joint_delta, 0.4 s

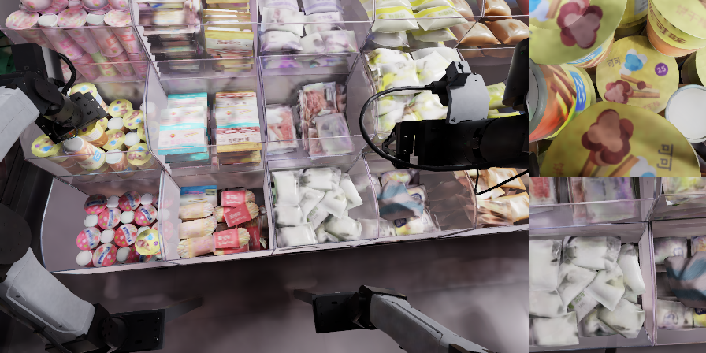R joints -14 76 98 -83 -7 -11, 274 -325 356, 49 1 -87, -2 -100 -2, 98. L joints 7 120 102 -47 -14 -27, 495 386 164, 38 29 -88, 61 -80 0, 84. Camera 83 -38 705, 39 -7 -92, -8 -100 4

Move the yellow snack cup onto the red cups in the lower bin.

L500499498499499497468
